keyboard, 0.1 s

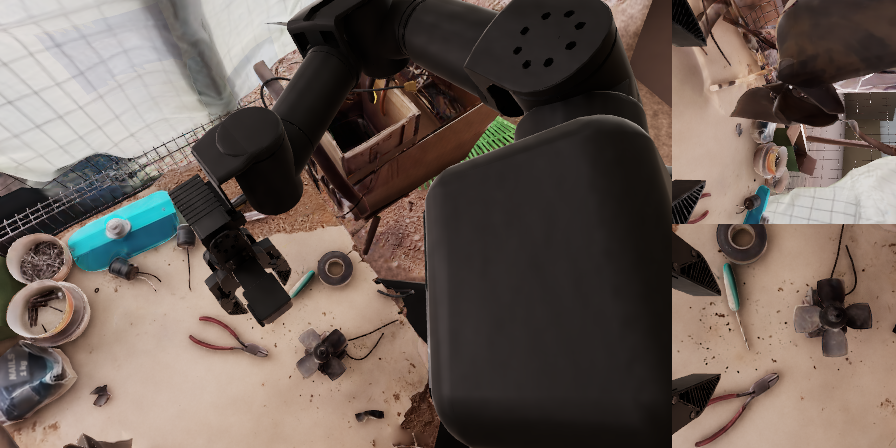R -127 706 138, 12 98 -16, -79 0 -61, 71. L -107 630 -155, -93 25 27, 27 -1 96, 108. Camera 816, 0 94 35, 100 0 0

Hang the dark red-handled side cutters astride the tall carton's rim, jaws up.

R> a1 f8 s10 i1 q4 j1
